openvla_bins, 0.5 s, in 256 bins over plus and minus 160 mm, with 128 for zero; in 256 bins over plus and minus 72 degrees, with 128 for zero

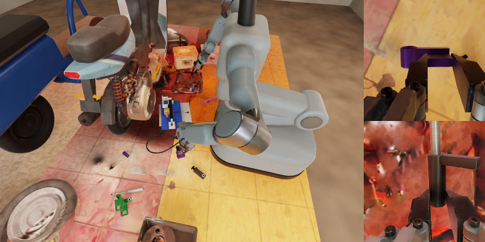R 101 -444 1686, -42 52 74, -89 -41 -22, 15. L 7 188 1073, -7 47 88, 95 -25 21, 22. Camera 1126, 0 -65 -76

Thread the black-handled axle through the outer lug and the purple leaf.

74 149 83 129 117 129 0 106 34 174 128 130 131 0
